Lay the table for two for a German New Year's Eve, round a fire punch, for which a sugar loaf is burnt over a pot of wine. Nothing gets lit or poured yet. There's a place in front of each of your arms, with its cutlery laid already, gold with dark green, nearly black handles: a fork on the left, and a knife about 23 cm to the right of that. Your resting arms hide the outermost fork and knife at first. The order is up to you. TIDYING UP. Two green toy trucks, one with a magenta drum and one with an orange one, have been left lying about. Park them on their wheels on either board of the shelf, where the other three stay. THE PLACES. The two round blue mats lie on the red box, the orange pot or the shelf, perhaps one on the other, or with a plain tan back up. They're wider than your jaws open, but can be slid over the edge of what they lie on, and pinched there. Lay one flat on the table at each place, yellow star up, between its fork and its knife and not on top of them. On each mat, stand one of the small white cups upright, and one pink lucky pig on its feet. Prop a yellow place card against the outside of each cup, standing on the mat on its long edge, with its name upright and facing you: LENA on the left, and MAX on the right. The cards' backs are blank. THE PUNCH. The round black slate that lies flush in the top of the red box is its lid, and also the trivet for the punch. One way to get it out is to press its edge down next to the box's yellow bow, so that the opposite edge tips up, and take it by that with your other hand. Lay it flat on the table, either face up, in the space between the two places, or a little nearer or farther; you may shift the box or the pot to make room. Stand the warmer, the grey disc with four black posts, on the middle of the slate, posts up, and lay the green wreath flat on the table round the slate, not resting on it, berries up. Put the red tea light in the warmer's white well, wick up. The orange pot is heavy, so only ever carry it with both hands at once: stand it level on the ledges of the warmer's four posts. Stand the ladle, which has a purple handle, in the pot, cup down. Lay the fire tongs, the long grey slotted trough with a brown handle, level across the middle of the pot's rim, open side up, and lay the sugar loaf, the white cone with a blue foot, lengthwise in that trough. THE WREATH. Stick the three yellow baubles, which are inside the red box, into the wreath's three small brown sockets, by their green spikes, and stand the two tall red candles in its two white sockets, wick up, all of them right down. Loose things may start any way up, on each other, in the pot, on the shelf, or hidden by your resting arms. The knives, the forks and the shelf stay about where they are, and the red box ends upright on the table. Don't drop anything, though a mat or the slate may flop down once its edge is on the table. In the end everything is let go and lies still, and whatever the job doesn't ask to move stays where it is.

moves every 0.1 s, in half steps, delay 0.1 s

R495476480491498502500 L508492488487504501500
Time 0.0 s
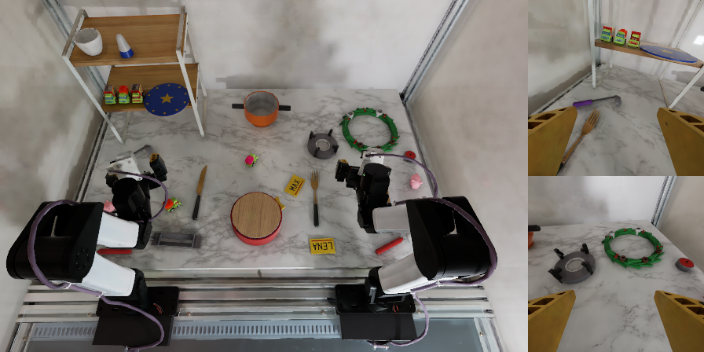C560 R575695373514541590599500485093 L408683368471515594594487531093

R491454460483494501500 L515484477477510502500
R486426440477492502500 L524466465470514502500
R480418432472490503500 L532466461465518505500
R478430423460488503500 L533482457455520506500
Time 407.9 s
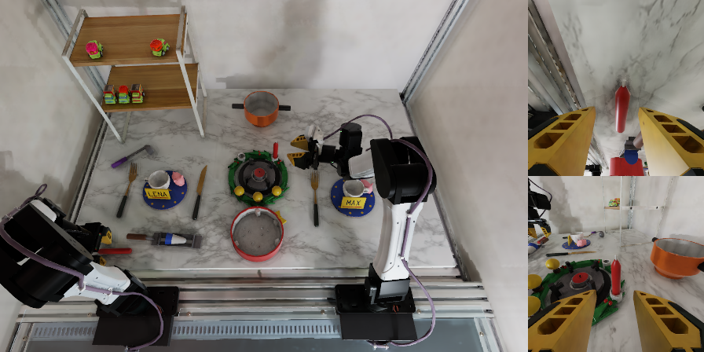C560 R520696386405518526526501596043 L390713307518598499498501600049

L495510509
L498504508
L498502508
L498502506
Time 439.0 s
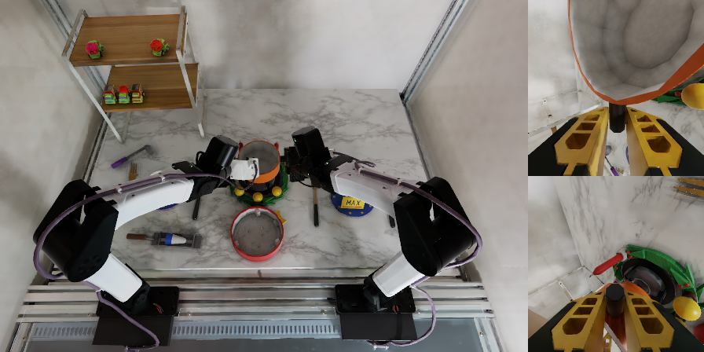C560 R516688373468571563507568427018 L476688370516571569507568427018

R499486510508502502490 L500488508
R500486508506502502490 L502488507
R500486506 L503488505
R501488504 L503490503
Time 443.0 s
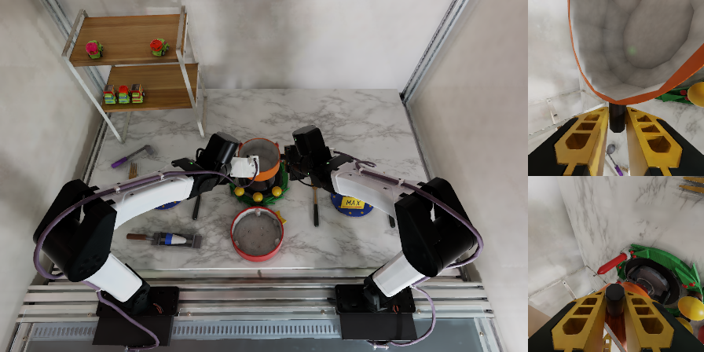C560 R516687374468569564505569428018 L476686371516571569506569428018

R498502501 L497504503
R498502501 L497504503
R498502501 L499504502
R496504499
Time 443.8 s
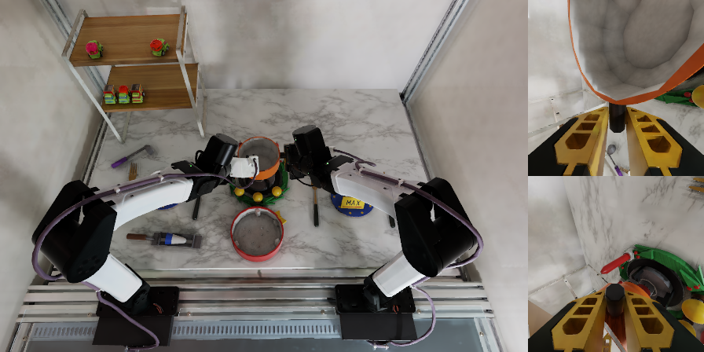C560 R516686375468568566507571430018 L476686372516568571507571430018

R499506498 L501504496
R499506498 L501504498
R501506498 L501504496
R501506498 L501504496
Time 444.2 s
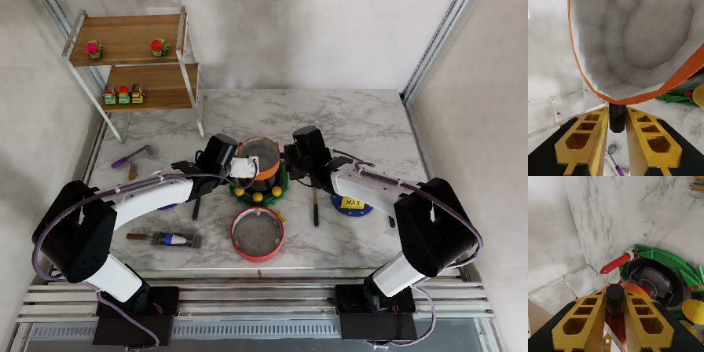C560 R516687375467567566506572430018 L476686372516568572507572430018

R501504498 L501504496
R501504498 L501504498
R501504498 L501504498
R503504497494500500490 L504502495494500500490
R504504493491500502490 L506502493491500502490
R502504492491500502490 L506500493491500502490
R502502494491500502490 L501500496491500502490
R504502495492500500490 L501500498493500502490
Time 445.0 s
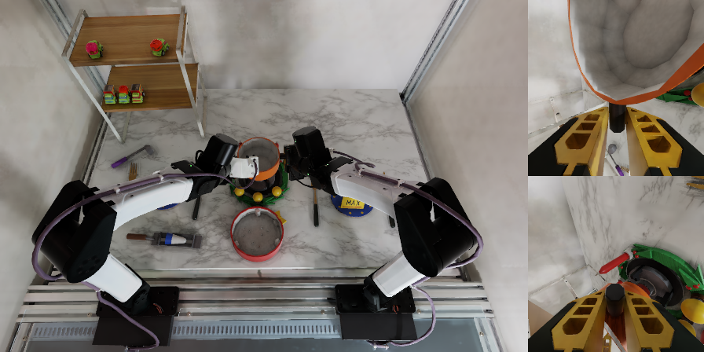C560 R516687374467568566505571430018 L476686372515569571506571430018

R503500497494500500490 L502500499494498500490
R503500497494500500490 L502500499494498500490
R504498499
R504496501
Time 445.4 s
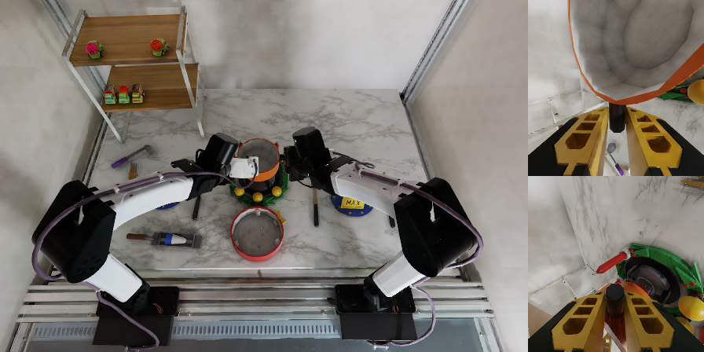C560 R515688374467569564504569428018 L476686371515571569505569428018

R503494503 L503500503
R505496504 L505500505
R503496503 L503500505
R503498503 L503500505
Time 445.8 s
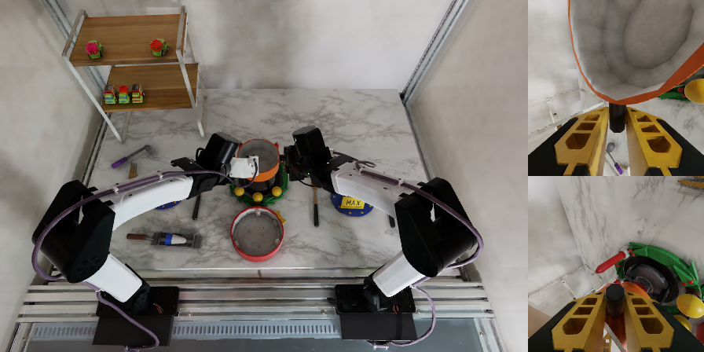C560 R516687373466570563505568427018 L476686371515572568505568427018

R503498503 L503500505
R503498503 L503500505
R503498505507500498490 L502502509506500500490
R500498508511500499490 L499502510511500499490
R500498508511500499490 L499502510511500499490
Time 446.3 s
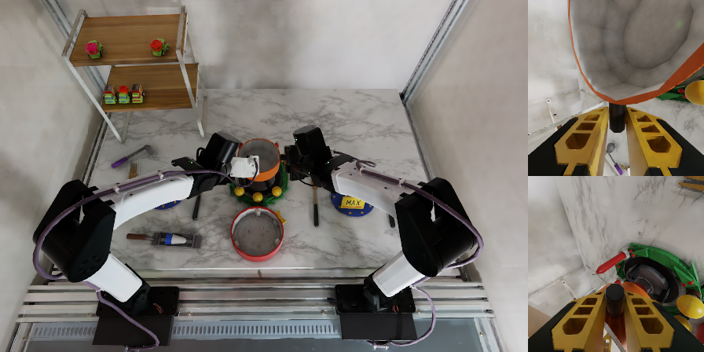C560 R516687374467570563505568427018 L476686371515571568506568427018

R498500506509500498490 L498502508511500499490
R497502503508500500490 L498504506508500500490
R498504501506500500490 L499504504506500500490
R498504501 L497504503506500500490
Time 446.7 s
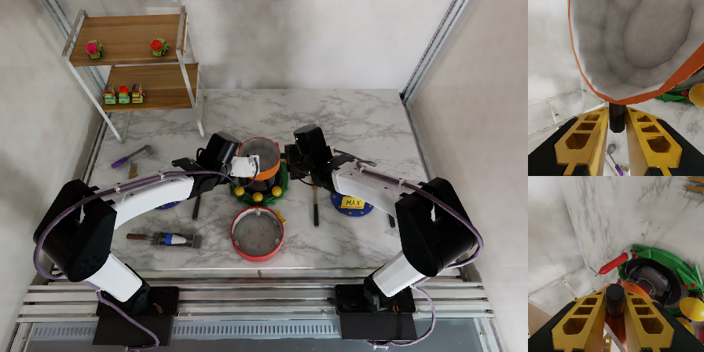C560 R516687375467569565506570429018 L476686372515570570506570429018

R498506499 L497506503
R497506497 L498504501
R497506497 L496504499
R497504497
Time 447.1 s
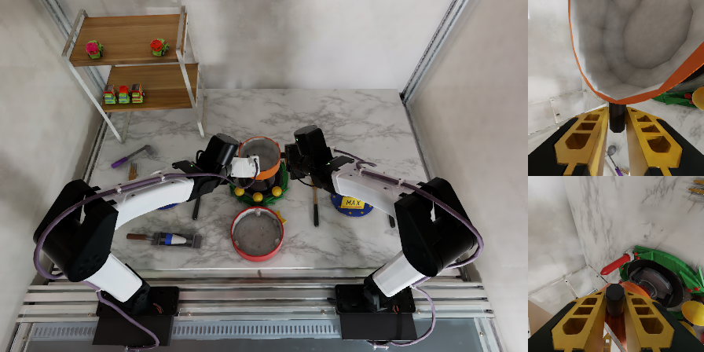C560 R516687375467567566506572430018 L477686372516568571507571430018

R497504497
R497504497
hold
hold
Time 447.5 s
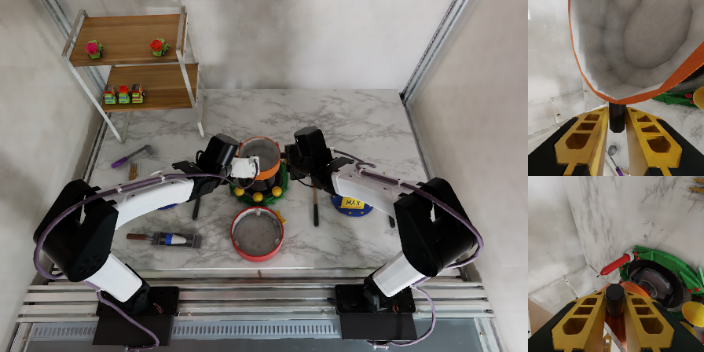C560 R516687375467567567506572431018 L477686372516568572506572430018

R499502496496502501490 L497500495495500503490
R498502493491502502490 L498500491491500502490
R500502494491502502490 L498500493493500502490
R500502494492502500490 L498500493493500502490
R499500496494502500490 L498498493493500502490
R500500494494502500490 L498498493493500502490
R501500496494502500490 L498498493493500502490
R501500498494502500490 L497498495495500503490
R500496500 L499494498
R499494502 L498494499
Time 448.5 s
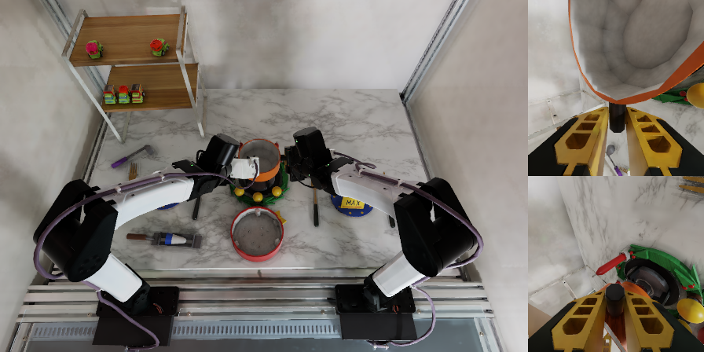C560 R516688374467569565505570428018 L476687371516570569506569428018

R499494504 L498494501
R501494504 L498494501
R499496504 L498496501
R499496504 L499496502
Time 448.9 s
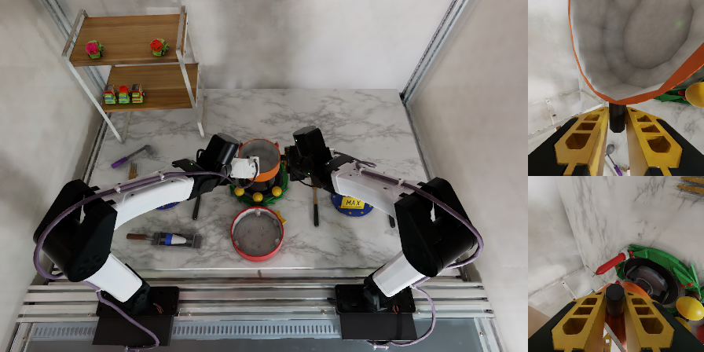C560 R516688374467570564505569428018 L476687371516571569506569428018

R499496504 L498496501
R501496504 L498496501
R501496504 L498496501
R499496504 L499496502
R499496504 L499496502
R499496504 L498496501
R501496504 L498496501
R499496504 L498498501
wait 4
R499500504504500501490 L499500502
R499500504506500500490 L499502504506500500490
R499500504506500500490
hold
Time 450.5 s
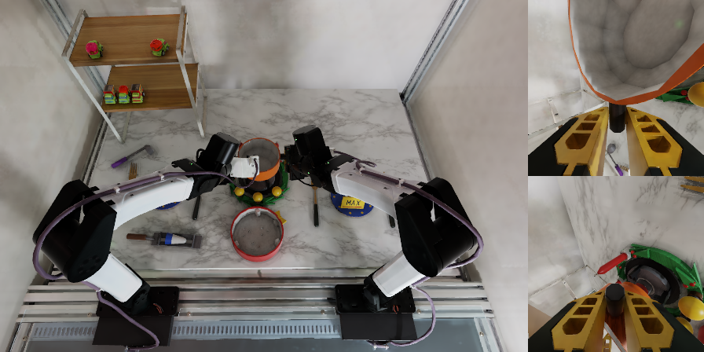C560 R516687374468569565505570428018 L476686372515570570506570429018

R502506501 L499508498
R501508498 L497510495
R501510496 L497510495
R500510494 L497510495
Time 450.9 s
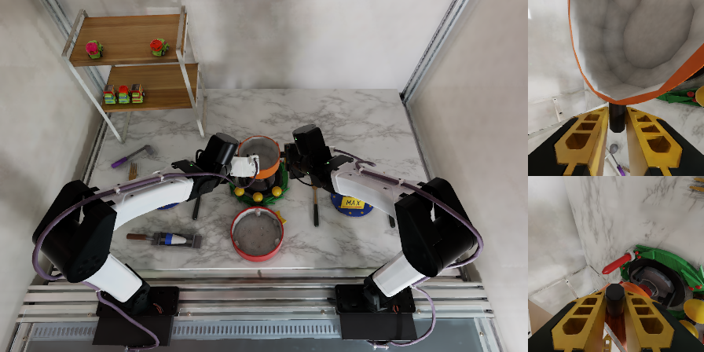C560 R516686375468567567506572430018 L476685372515568572506572431018

R500510494 L500510494
R498508493 L502508494
R499506496 L501508496
R499506496 L499506498
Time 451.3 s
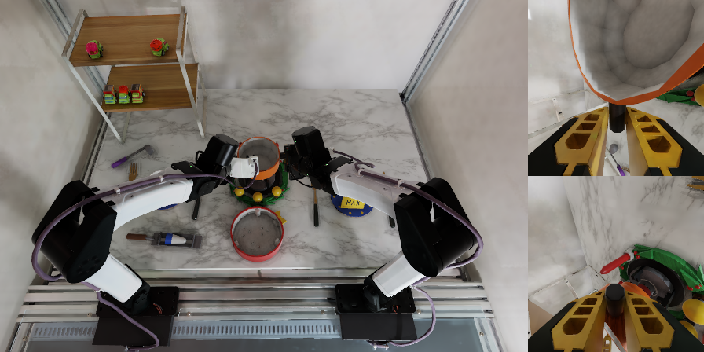C560 R516687375468567567505572430018 L476686372515568572506572431018

R499504498 L501506498
R499504498 L501506496
R499504498 L503504497
R499504498 L501504496
R499504498 L501504498
R499504498 L501504498
R499504498 L501504498
R499502498 L501504496
L501504498
L501504498
hold
R501502498 L503504497496500499490
R501500496496498499490 L505504495494500498490
L505504495494500498490
L504502499
R502496501 L504498501
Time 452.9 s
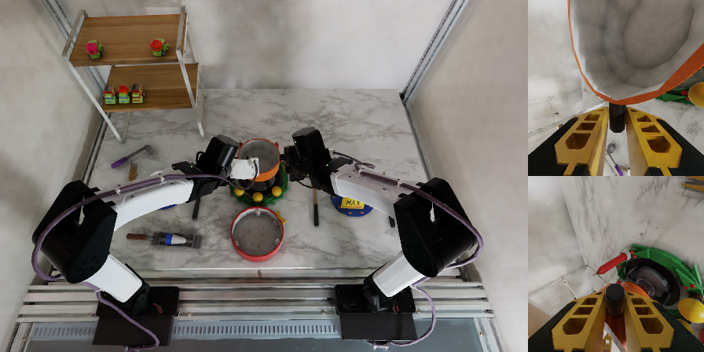C560 R516688374467569565506570429018 L476687371515569571506571429018

R501494502 L505496504
R501494502 L505496504
R501494502 L505494505
R501492504 L505494505
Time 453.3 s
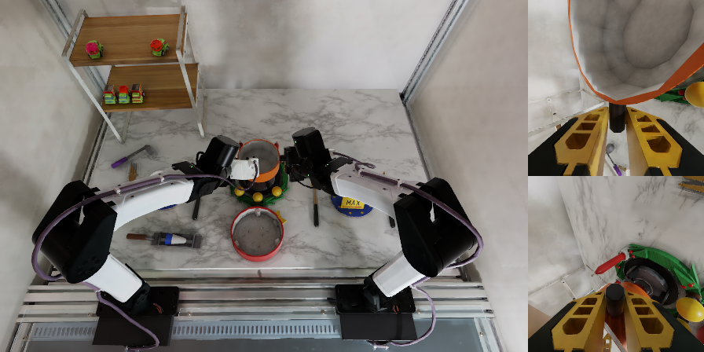C560 R516688373467569564506570428018 L476687371515570570506570429018

R501492504 L505494505
R501492504 L505496505
R501492504 L505496505
R501492504 L505496505
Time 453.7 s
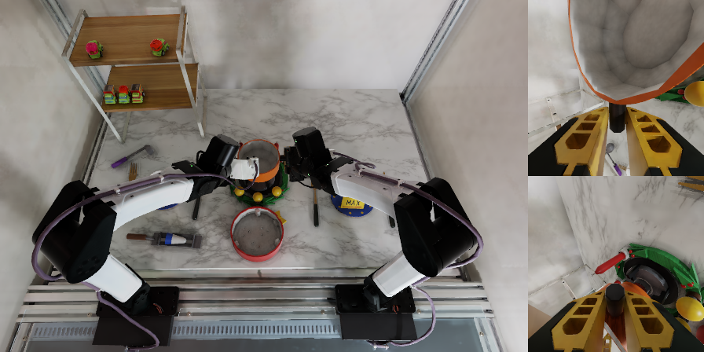C560 R516688373467569564506569428018 L476687371515570570506570428018

R501494504 L505496505
R501494502 L503498505
R499496502 L503498503
R499496502 L501498502
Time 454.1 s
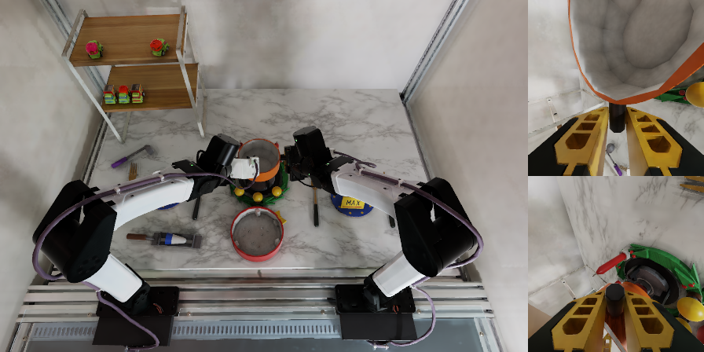C560 R516688374467569564506569428018 L476687371515570570506570428018

L501498502
L501498502
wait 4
R501502502 L501504502
R501508502 L501508502
R501512502 L501512502
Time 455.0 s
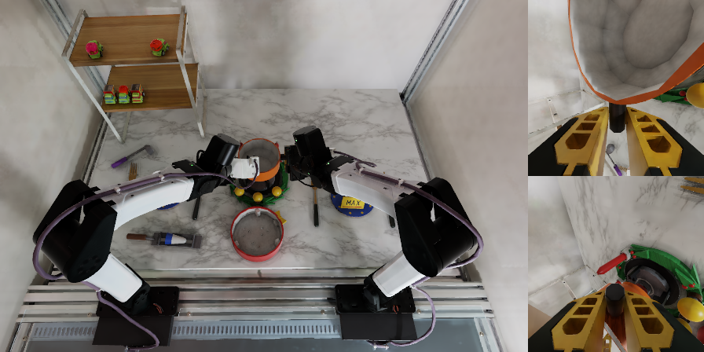C560 R516687374467569565506570428018 L476687371516570570507570429018

R499516502 L499516502
R499520502 L498518499
R498524501 L496522499
R496524501 L495520496
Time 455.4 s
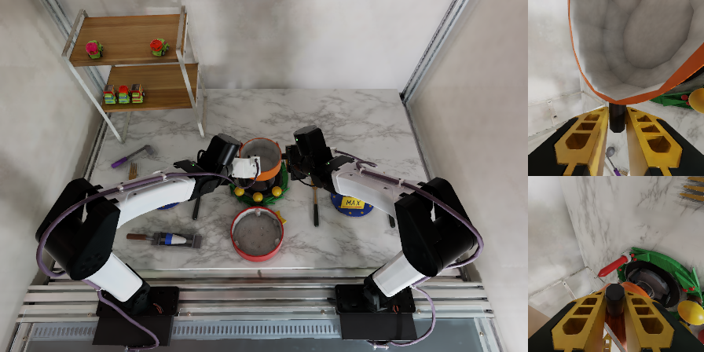C560 R517687375469569565506570429018 L477687372517569570507570429018

R494524498 L493520494
R492526498 L491520493
R492524498 L492520491
R492524498 L492518491
R493524496 L492518491
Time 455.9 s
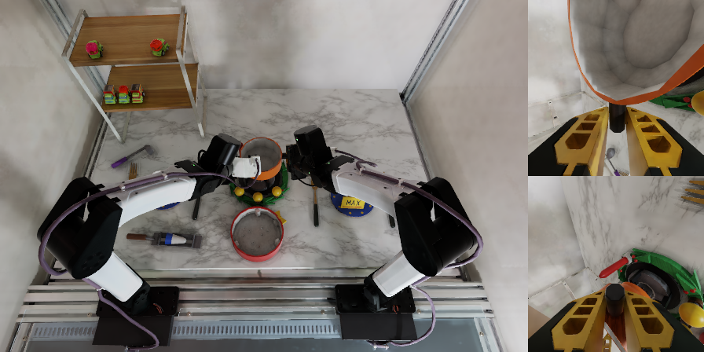C560 R517687375469569566507571429018 L478687373517569571507571430018

R493524496 L490516491
R495518495 L491514493
R498516493 L492514491
R498516491 L494514490
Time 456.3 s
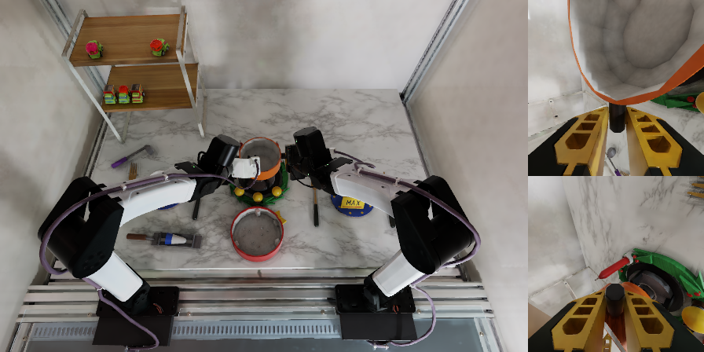C560 R517688376468567567506572431018 L477688373516568572507572431018

R500516492 L495514488
R500516492 L495514488
R500516492 L494512490
R500514492 L494512490
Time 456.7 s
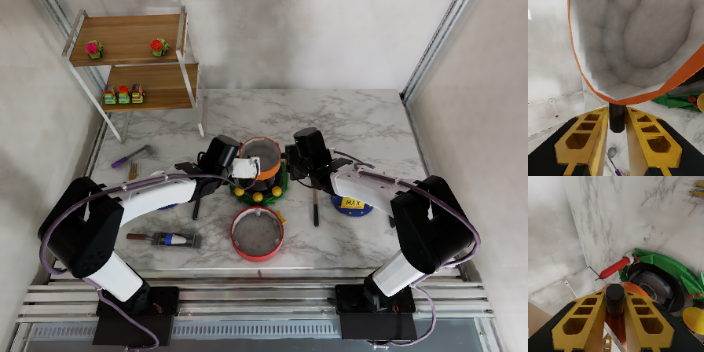C560 R517688376468567567506572431018 L477688373516567572507572431018

R500514492 L494512490
R500516492 L494512490
R500514492 L494510490
R500514492 L496510491
R500514492 L496510491
R500514492 L496510493
R500514492 L494510492
R502514492 L496510493
R502514492 L496510493
R502514492 L496508493
R502514492 L496508493
R502514492 L496508493
R502514492 L496508493
R502514492 L496508493
R502514492 L498508493
R502514492 L497508495
R502514492 L497508495
R502514492 L497508495
R502514492 L497506495
R502514492 L497506495
R502514492 L497506495
R502514492 L498506493
R502514492 L497506495
R502514492 L497506495
R502506492 L497498495
R502498492 L499490496
R502492492496502501490 L497484495
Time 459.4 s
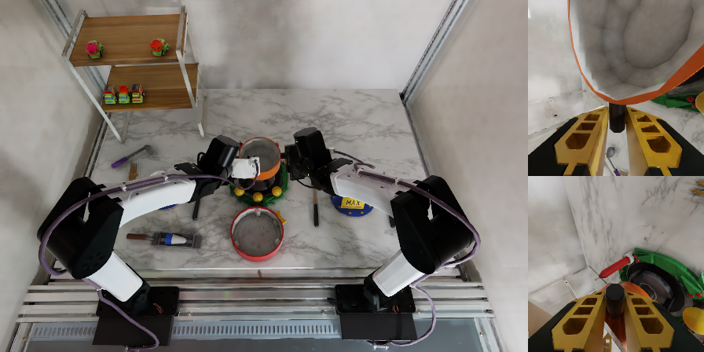C560 R516688376468567567506573431018 L477688373516567572508572431018

R504486493495504503490 L499478496499502504490
R502488492496504505490 L499474496500502508490
R502478499504504509490 L503460505507504510490
R502476499504504507490 L502462509510502509490
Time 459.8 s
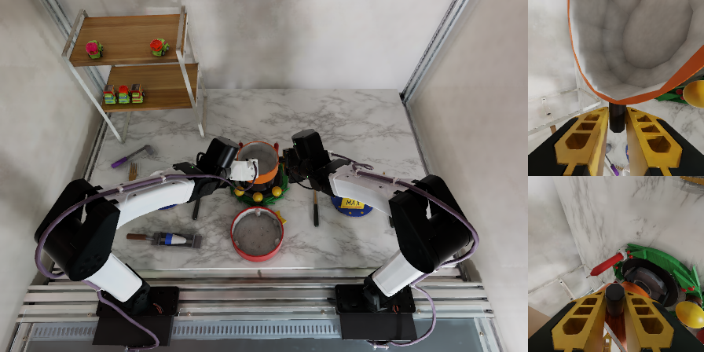C560 R515690373465569563506569428018 L475689370514572568507568427018

R506476502505504505490 L505464512510502507490
R508474502505504504490 L506464514511504505490
R508474502505504504490 L506466514511504505490
R508474502505504504490 L506466514511504505490
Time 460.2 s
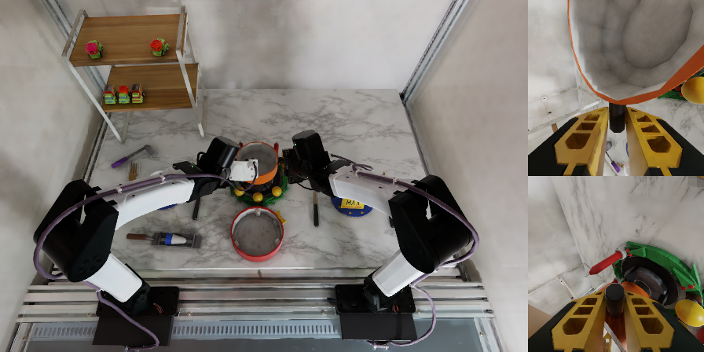C560 R514691373464569563505569428018 L475689370513572568506568427018

R508474502505504504490 L506466514511504505490
R508474502505504504490 L506466514512504503490
R507476504506504502490 L508470515510504501490
R507476506506504500490 L508470517510502501490
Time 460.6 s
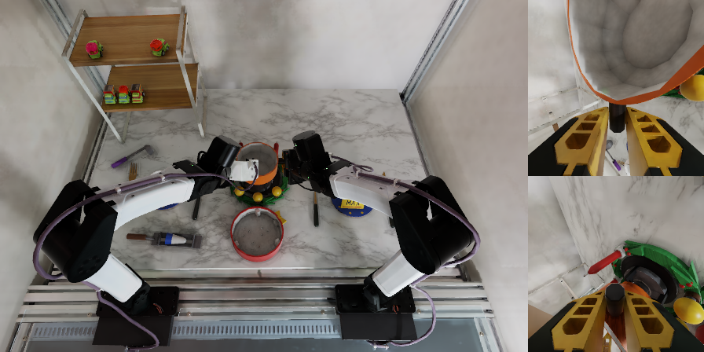C560 R515691372463569563503569427018 L475688369512573568504568426018

R506476508506502500490 L508472517513502499490
R506476510507502498490 L507474519513502499490
R505476512509502498490 L505474518513502498490
R502476513509502498490 L505474520513502498490
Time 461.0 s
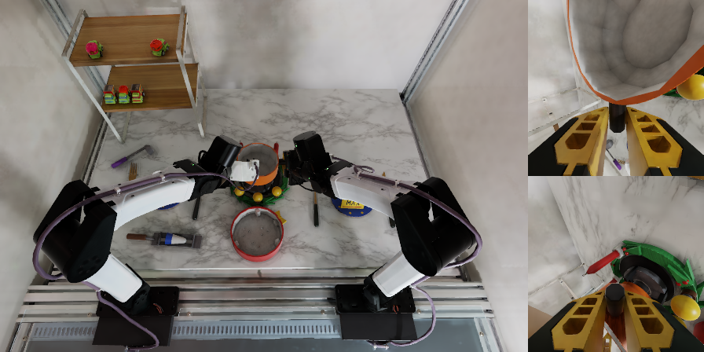C560 R515691372464569562503568427018 L475688369512573567504567426018

R502478513509500498490 L503476518513500499490
R501482513508500500490 L502480515511500499490
R499486512506500500490 L500484515508500500490
R499488510 L499488512506500500490
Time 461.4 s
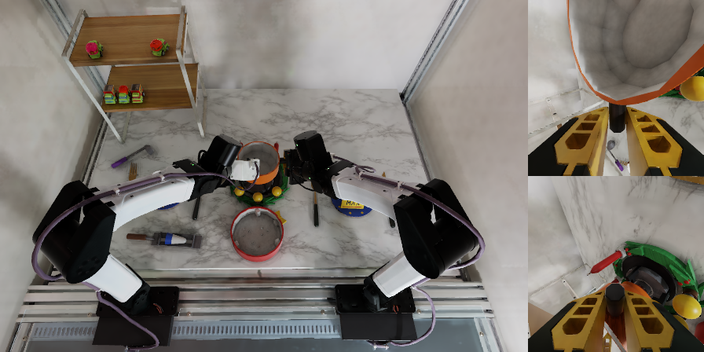C560 R516689372465568564502569428018 L476687370513572568503569427018

R497490510 L499488510506498500490
R497492510 L502490507
R498492508 L502492507
R496494505 L500492506
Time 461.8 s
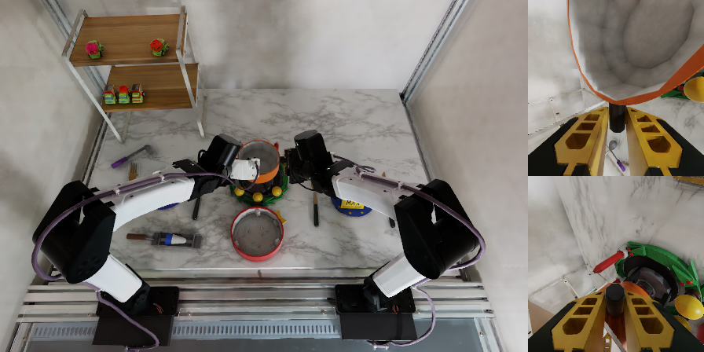C560 R516688373465568565502570429018 L476686370513571569503570428018

R497498503 L499496504
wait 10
R497500503499500496490 L499504504499500496490
R498498508500500492490 L498508508500500492490
R498498506500500494490 L501508504498500491490
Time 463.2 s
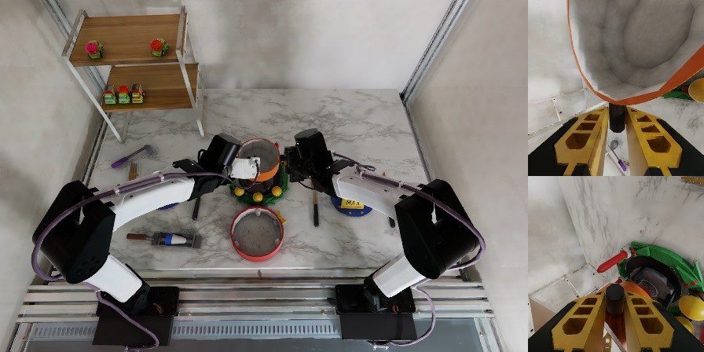C560 R516687374465567566503571430018 L476685371513569571503571430018

R498506501497500495490 L502512501498502493490
R497514495495500496490 L502518494495502495490
R497516495495500496490 L502520494493502494490
R497516495495500496490 L502518494493502494490
R497516495495500496490 L502520494493502494490
R498516493495500496490 L502518492493502494490
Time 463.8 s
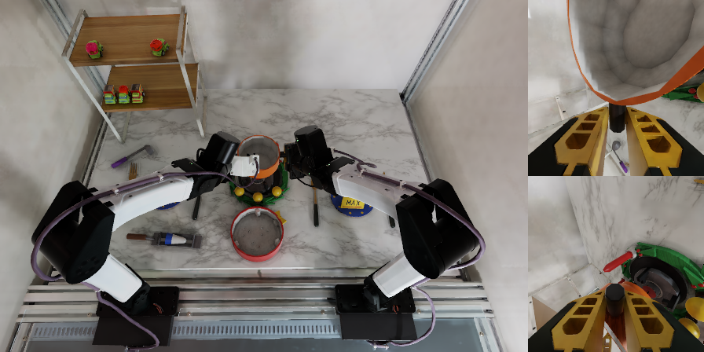C560 R515685375466566567504572431018 L476684372513568572505572431018

R500516494495500496490 L504518493493502496490
R502514492495500496490 L506516493495502496490
R502510494 L506512493495502496490
R502510494 L505510495
